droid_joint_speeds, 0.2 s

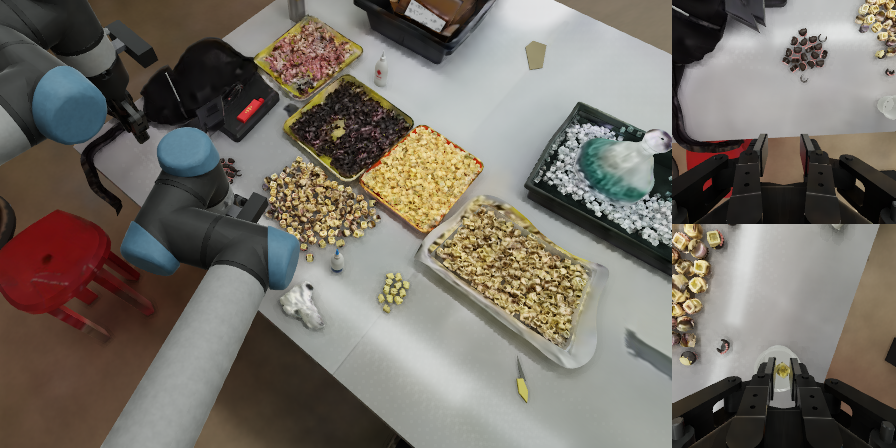R joints -156 -35 50 -106 -90 100, 703 203 59, 0 0 -100, -97 -23 0, 13. L joints -177 -56 65 -99 -90 6, 717 422 213, 0 0 -100, -6 -100 0, 30. Camera 561 -177 822, 35 29 -89, 64 -77 0

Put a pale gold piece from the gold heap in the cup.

[0.00, -0.01, 0.02, -0.01, 0.00, 0.00, 1.00, 0.00, 0.00, 0.00, 0.00, 0.00, 0.00, 0.65]
